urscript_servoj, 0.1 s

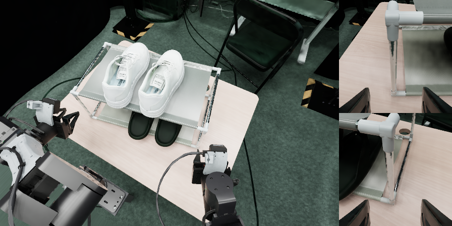R joints 40 54 20 8 11 5, 262 -51 146, 79 42 -44, 47 -88 1, 51. L joints 87 61 31 -31 60 57, 155 432 150, 88 20 -43, 22 -97 1, 51. Camera 66 -26 713, 41 23 -88, 49 -87 0
servoj([0.7027, 0.9467, 0.3491, 0.1312, 0.1984, 0.0907]) # right
rq_move(122) # right
servoj([1.5210, 1.0630, 0.5372, -0.5480, 1.0546, 0.9996]) # left
rq_move(123) # left

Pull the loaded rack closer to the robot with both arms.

halt
